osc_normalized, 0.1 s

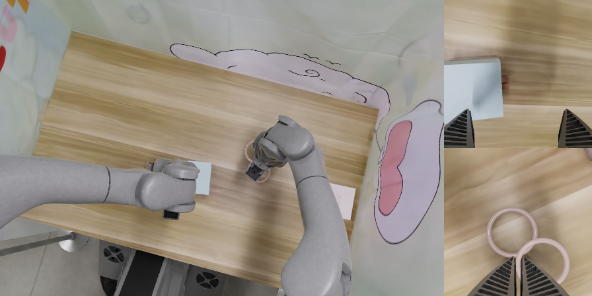R 543 -268 26, -1 -1 -100, 40 92 -1, 7. L 439 -20 120, 15 22 -96, -15 97 19, 115. Camera 388 -177 1198, 13 4 -99, 25 -97 0

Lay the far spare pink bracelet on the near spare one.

[-0.048, -0.017, 0.004, 0.008, 0.008, 0.068, 0.94, 0.000, 0.000, 0.000, 0.000, 0.000, 0.000, -0.94]
